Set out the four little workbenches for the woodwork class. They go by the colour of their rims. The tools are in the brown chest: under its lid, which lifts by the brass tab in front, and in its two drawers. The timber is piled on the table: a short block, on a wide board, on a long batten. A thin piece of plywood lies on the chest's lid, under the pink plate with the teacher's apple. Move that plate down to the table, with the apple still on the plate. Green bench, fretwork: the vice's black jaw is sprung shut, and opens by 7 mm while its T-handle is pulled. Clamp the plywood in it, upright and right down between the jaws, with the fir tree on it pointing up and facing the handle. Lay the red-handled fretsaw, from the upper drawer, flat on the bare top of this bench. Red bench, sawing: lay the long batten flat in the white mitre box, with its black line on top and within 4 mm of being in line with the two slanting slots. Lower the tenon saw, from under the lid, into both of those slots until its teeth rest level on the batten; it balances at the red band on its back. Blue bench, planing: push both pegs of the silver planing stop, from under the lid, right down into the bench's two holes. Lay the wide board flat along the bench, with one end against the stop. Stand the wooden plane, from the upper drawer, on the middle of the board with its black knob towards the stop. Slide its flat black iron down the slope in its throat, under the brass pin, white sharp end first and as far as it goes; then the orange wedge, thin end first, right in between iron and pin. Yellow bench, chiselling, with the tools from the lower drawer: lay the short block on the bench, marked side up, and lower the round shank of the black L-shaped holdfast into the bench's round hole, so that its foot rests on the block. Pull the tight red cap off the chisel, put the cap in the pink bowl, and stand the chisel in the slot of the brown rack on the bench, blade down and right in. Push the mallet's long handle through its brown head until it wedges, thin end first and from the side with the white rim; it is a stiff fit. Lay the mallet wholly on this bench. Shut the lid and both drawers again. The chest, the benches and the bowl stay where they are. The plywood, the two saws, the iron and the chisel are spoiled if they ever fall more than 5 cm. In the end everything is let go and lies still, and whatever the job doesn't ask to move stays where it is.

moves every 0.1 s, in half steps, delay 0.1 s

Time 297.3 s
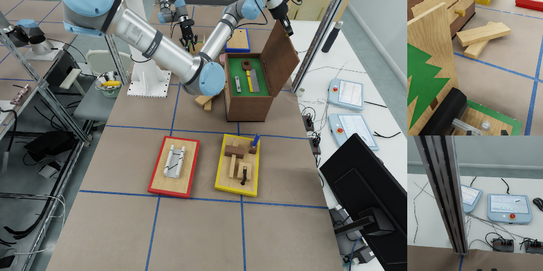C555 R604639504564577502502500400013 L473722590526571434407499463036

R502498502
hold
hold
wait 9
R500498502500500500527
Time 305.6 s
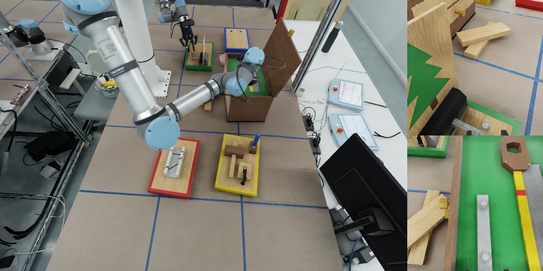C555 R546696470499590544600500502040 L473722590526571434407499463036

R501518528
R501520524
R499520522
R499516516
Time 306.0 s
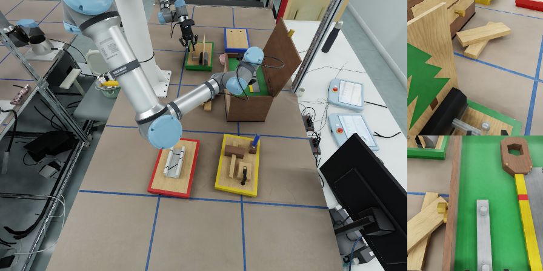C555 R546698473499590544600500502040 L473722590526571434407499463036

R499516514
R501516512
R501516512
R501516512
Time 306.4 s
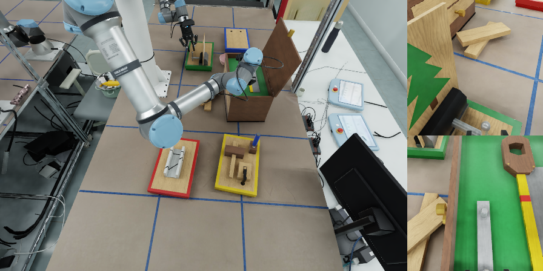C555 R546700474499590544600500502040 L473722590526571434407499463036

R501516510
R501514510
R501514510
R500512508
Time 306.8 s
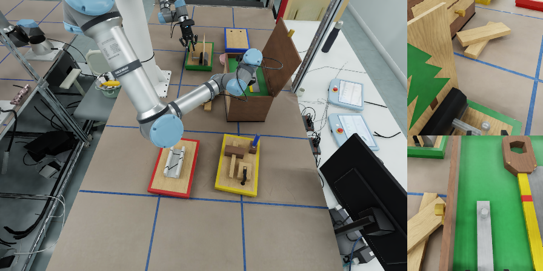C555 R546701475499590544600500502040 L473722590526571434407499463036

R500510508
R500510508
R500508506
R500508506
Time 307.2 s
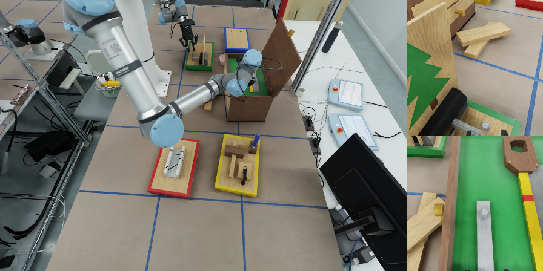C555 R546702476499590544600500502040 L473722590526571434407499463036

R498510506
R498510508
R498510508
R500510508
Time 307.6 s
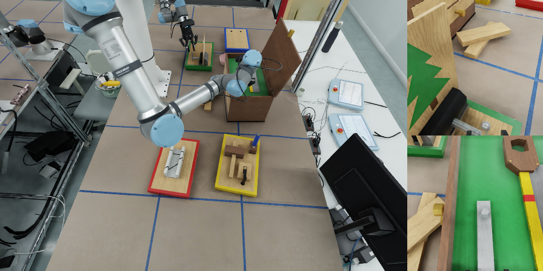C555 R546703476499590544600500502040 L473722590526571434407499463036

R500510508
R500510508
R500510508
R500508506
